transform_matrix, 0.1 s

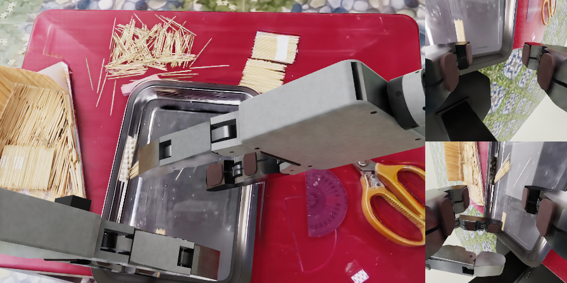R 536 -47 71, -6 76 -64, 5 -64 -77, 101. L 420 -46 50, -5 -65 -76, -5 -76 65, 102. Camera 375 -136 611, 35 9 -93, 7 -99 -7
right matrix: 0.997 0.051 -0.061 0.536 0.080 -0.641 0.764 -0.047 0.000 -0.766 -0.643 0.071; gripper: 0.101
left matrix: 0.998 -0.053 -0.046 0.420 -0.070 -0.759 -0.647 -0.046 0.000 0.648 -0.761 0.050; gripper: 0.102

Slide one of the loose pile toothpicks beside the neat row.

right matrix: 0.997 0.058 -0.059 0.537 0.082 -0.640 0.764 -0.048 0.006 -0.767 -0.642 0.072
left matrix: 0.997 -0.054 -0.046 0.420 -0.071 -0.759 -0.647 -0.046 0.000 0.648 -0.761 0.050
